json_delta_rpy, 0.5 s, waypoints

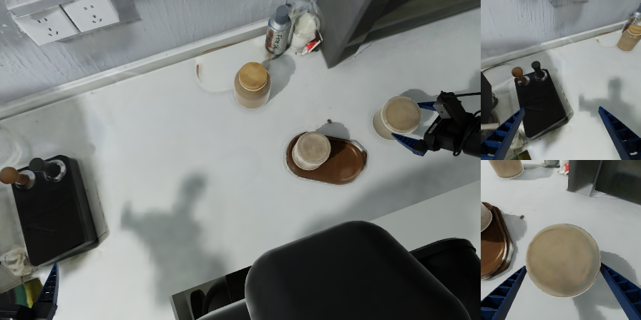R 292 -468 67, 62 36 -70, 50 -87 -1, 100. L 246 414 262, 76 -31 -57, -38 -92 0, 101. Camera 172 30 919, 20 -7 -98, -34 -94 0

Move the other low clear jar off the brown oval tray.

{"right": {"position": {"x": -23.9, "y": 59.6, "z": 42.2}, "rotation": {"roll": -0.4, "pitch": 0.2, "yaw": 8.5}, "grip": 1.00}}
